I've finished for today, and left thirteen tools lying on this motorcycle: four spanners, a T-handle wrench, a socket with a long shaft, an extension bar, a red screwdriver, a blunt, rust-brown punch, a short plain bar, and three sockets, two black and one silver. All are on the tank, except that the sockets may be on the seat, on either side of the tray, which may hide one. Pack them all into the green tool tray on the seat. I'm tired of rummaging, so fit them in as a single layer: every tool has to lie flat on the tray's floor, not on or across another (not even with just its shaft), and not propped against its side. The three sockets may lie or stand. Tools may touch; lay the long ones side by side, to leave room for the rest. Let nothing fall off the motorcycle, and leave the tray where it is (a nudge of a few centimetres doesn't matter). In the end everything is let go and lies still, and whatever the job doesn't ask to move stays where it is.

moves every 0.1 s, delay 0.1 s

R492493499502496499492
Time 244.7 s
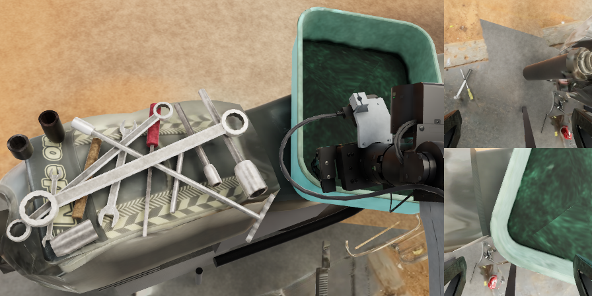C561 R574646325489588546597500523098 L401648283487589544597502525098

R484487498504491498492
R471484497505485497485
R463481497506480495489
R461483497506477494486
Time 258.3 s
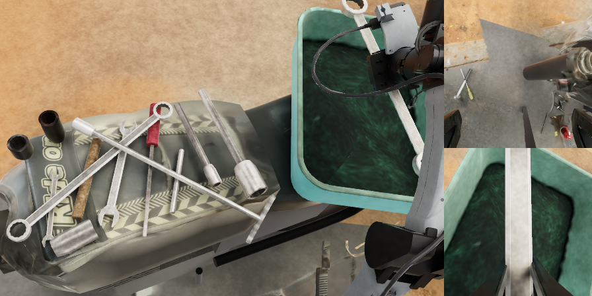C561 R598640372508578562594474522020 L401648283487589544597502524098

R539527522499519501490
R537532519498518501490
R532546515493517502490
R527558513490517503490
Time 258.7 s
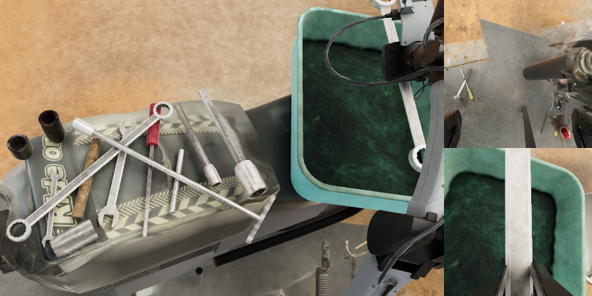C561 R608642378517576563597475505020 L401648283487589544597502524098

R523561511489516503490
R519562509490512502490
R516561506492509501490
R513558502492506500490
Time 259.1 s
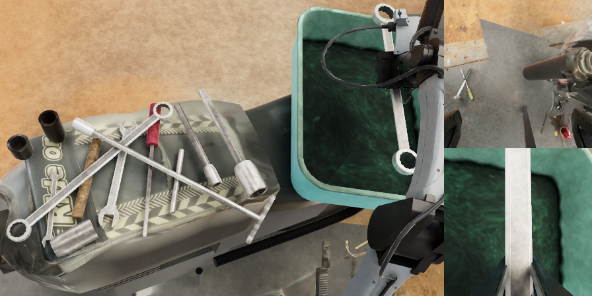C561 R613657382521580557597478495020 L401648283487589544597502524098

R510550497493504499490
R508535497496503498490
R507525496498503497490
R506516495499503497490
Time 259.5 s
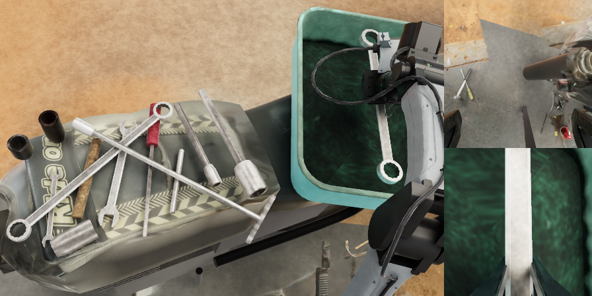C561 R614675383520584551598480494020 L401648283487589544597502524098

R506506495500503497490
R506500495501503497490
R506497496502503497490
R506498496501503497490
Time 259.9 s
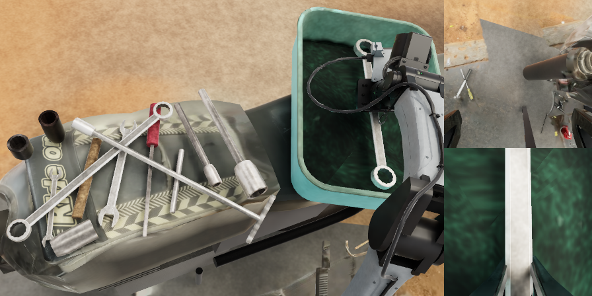C561 R614681383520584550598480494020 L401648283487589544597502524098

R506500496501502497490
R506502496501502497490
R506503495500502497490
R506500495500502497490
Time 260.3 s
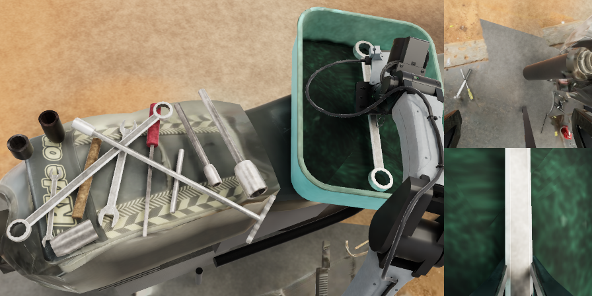C561 R615683383520584550598480494020 L401648283487589544597502524098

R506495497501502497490
R506492497501502497490
R506492497501502497490
R506492497501502497490
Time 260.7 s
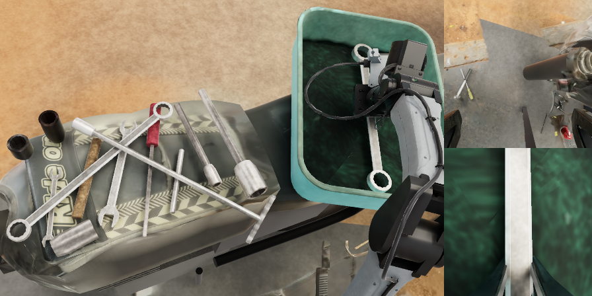C561 R615685382520584550598480494020 L401648283487589544597502524098

R506492497501502497490
R505492497501502497490
R504495498500502497490
R502499499
hold
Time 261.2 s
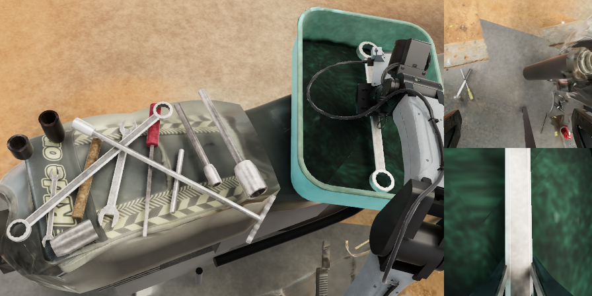C561 R616682382523583551597478492020 L401648283487589544597502524098

R500502500
R499502501
R498502501
R498502501
R499502501
R499502501
R499502501
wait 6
R500503500
R500504500
R500504500500499500514
R500504500500499500513
